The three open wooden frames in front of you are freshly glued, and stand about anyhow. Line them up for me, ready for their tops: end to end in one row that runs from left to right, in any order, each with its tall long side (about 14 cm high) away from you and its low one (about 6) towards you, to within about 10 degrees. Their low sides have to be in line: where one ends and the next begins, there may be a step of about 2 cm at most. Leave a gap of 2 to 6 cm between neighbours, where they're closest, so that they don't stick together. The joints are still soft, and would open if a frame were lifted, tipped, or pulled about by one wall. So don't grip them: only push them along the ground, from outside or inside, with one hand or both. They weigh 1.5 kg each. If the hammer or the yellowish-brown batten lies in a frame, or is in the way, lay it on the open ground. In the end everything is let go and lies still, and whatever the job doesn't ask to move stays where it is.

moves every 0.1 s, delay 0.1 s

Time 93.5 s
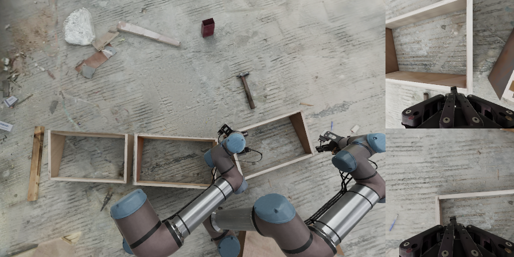C579 R678733268500600500403500475000 L565737287526593527409533475000

L509503496
L504503498
L502502499
L501502499
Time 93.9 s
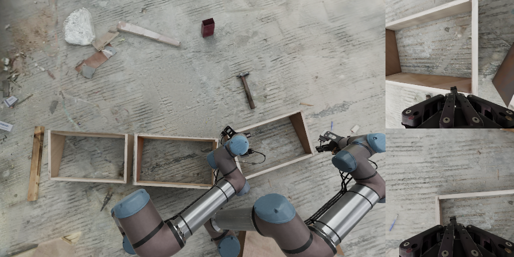C579 R678733268500600500403500475000 L569738285527592527409534475000

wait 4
R501506499 L499501500
R501512499 L499503500
R501518499 L499504500
R502522499 L499505500499500501500
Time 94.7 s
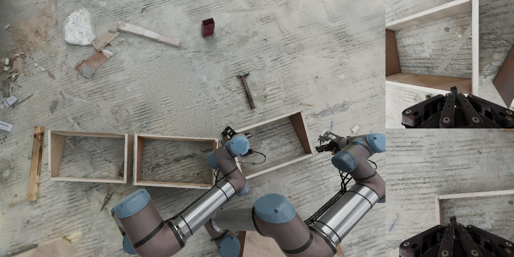C579 R678734268500600500403500475000 L569738285527593527409534475000

R502525499 L500505500
R502527498 L500505500
R502527498 L500505500499499502500
R502527498 L500504500
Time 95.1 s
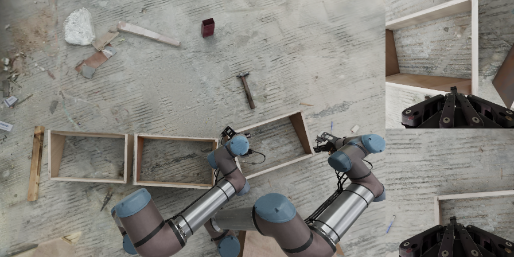C579 R678738268500600500403500475000 L569740285526593526409533474000

R502527498 L500504500
R502527498 L500504500
R502527499 L500504500
R502527499 L500505500500500501500
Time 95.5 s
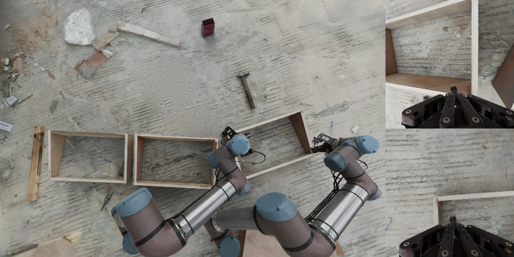C579 R678745268500600500403500475000 L569741285525593526409532474000

R502527499500501500500 L500505500
R502528498 L500505500
R502528498 L500505500500500502500
R502527498 L500505500
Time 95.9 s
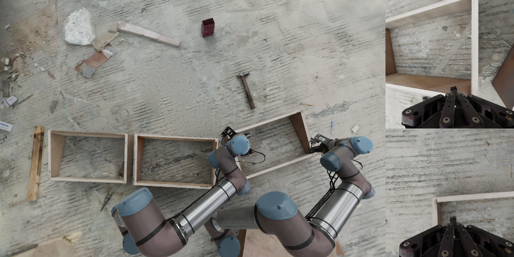C579 R679751267500600500403500475000 L569742285524593526409531473000

R502527498 L500506500
R502527498 L500506500499500502500
R502527498 L500506500
R503527498 L500506500499500502500
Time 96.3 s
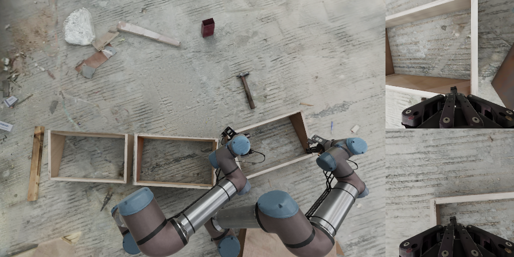C579 R679757267501600500403501476000 L569743285523594526408530473000

R504526497500501501500 L499509500498499504500
R506526496 L497512501497499507500
R508525495500502501500 L497515501497498509500
R509525494 L496517501496498510500
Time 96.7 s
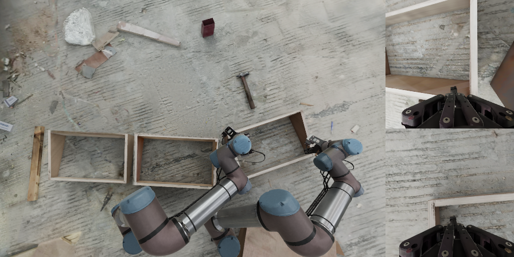C579 R680762266500600500403500476000 L568746285520595524408526473000

R509525494 L496518501496498511500
R510524494500502500500 L495518502496498511500
R510524494 L494519502496498511500
R511521493500502500500 L490516503496498512500
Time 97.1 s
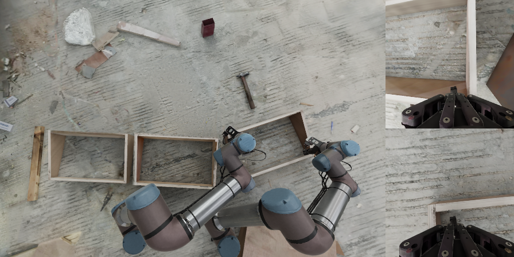C579 R682768265500600500403500477000 L567750285511597522406517470000

R513517492500503500500 L486513503496498513500
R511512491 L483509502496498511500
R509508490 L482505502497499509500
R504503486500502500500 L485502501498500506500
